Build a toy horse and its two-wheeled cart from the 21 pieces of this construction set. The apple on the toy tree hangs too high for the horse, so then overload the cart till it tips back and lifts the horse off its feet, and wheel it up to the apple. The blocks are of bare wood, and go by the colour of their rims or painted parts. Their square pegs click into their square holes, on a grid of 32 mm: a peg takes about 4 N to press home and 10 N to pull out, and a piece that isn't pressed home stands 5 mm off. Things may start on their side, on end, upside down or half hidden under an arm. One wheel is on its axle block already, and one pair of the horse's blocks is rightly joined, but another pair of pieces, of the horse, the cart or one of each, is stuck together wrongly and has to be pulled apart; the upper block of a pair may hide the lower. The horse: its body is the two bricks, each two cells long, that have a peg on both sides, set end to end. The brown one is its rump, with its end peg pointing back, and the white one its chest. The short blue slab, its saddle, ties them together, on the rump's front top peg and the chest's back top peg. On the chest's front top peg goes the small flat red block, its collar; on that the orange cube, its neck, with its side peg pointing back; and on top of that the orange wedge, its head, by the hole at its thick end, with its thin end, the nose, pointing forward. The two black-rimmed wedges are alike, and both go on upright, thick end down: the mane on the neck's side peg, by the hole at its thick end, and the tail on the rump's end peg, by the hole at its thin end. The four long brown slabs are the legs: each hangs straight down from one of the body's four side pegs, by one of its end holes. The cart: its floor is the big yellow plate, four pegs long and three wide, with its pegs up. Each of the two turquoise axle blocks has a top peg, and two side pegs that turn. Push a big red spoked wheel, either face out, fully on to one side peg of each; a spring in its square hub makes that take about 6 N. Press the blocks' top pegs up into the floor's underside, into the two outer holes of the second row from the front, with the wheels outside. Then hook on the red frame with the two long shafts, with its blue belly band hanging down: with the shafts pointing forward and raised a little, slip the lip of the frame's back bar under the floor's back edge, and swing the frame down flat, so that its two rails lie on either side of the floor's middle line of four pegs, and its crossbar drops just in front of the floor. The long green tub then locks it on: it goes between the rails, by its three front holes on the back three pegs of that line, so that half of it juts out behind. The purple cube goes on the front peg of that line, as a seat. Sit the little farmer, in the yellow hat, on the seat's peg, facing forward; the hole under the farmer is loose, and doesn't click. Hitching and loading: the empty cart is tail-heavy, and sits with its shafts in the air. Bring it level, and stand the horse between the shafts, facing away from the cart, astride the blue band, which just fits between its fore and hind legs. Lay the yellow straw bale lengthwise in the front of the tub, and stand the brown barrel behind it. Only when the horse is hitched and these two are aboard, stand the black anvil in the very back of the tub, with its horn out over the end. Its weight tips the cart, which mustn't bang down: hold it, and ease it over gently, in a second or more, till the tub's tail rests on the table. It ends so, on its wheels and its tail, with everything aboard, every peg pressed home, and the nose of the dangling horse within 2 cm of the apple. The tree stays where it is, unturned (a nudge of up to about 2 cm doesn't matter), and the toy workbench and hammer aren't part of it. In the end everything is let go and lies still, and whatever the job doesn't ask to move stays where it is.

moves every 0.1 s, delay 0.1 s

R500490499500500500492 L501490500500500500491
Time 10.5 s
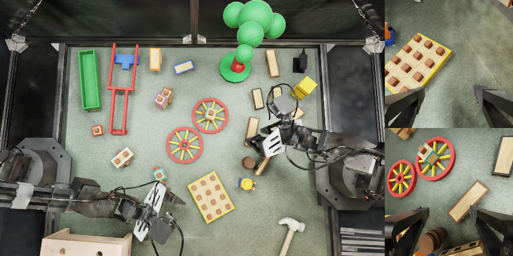C581 R543696275447581523420461454057 L491701220570568477542487590058

R500480499500500500492 L501480499500500500491
R503475484491507499495 L502461499502497501495
R505474469482513498500 L503445498503495502500
R509483450474518494500 L487455503504490510500
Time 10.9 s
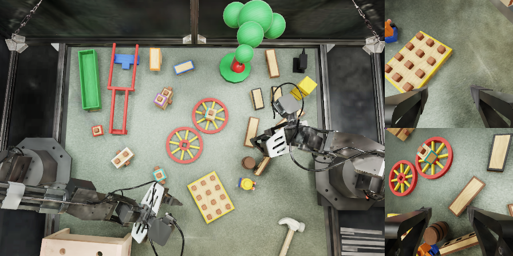C581 R546691271451585519415459466050 L489694220567572481539487591050

R514494440470521490500 L470473511503485518500
R519504435470522485500 L453487523502481524500
R522510435472521483500 L443491531500478527500
R525517438475521480500 L445506533497477524500
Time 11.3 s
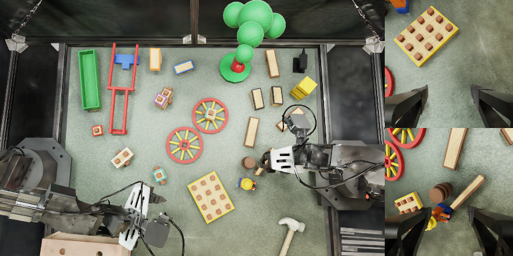C581 R552691250467594497406467507050 L473689226546589496522493597050

R528525440477522477500 L450520535494476520500
R527534452484518478500 L466541527496483513500
R525538463489514481500 L481551516497490508500
R516537480495508488500 L493548506499496503500
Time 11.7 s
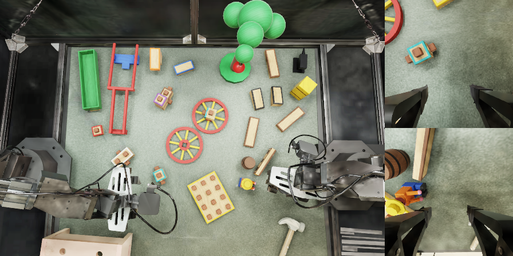C581 R560702233488597481406495534050 L460701234529596499502500600050

R508533491498504494500 L497539504
R503520497 L500522504
R502510498 L500510504
R502504498 L500503504
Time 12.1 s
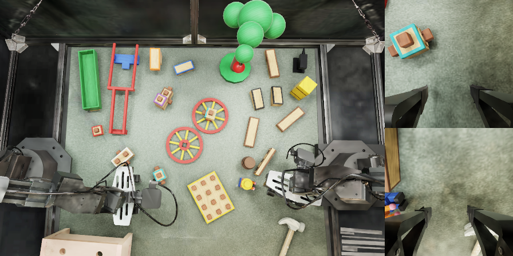C581 R562709231491597479407499538050 L459710234528596499501501600050

R503503498 L500502504
R503502498 L500501504
R503502498 L500501504
R502501498 L500501504
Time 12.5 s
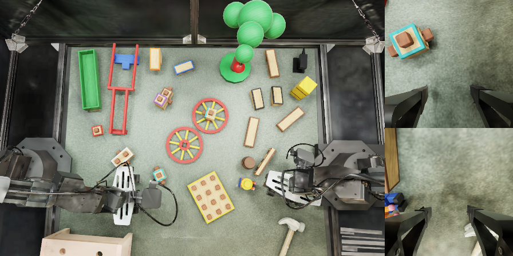C581 R562709231491597479407500537050 L459710235528596500501500600050

R502501499 L500501503
hold
hold
hold
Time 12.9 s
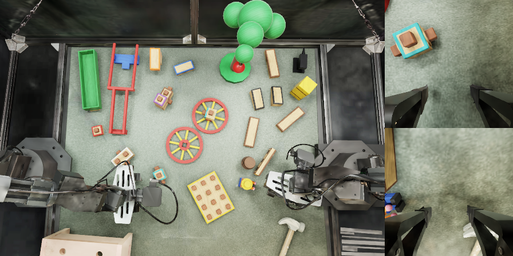C581 R562710231492597479407500537050 L459711235528596500500500600050

hold
R500501500 L500501500
R501504500 L500503500
R500504500 L500504500
R498504500 L500504500
R499504500 L500504500
R499504500 L500504500
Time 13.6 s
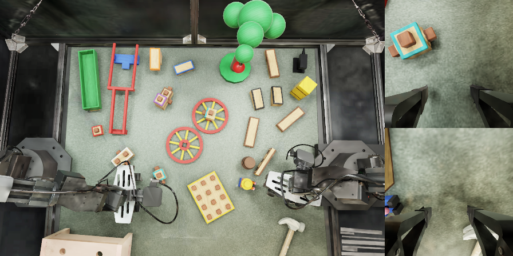C581 R563711231492598479407501537050 L460712235528596500501500600050

R499504500 L499505500
R499504500 L499505499
R499504500 L500504500
R499504500 L500504500
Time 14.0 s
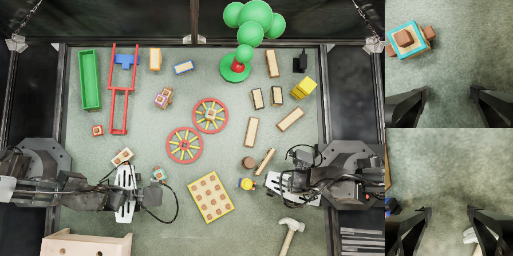C581 R563713231493598479407501537050 L460713235528596500500500600050

R499504500 L500505500
R499504500 L499505500
R499505501 L499505500
R500500500 L500500500
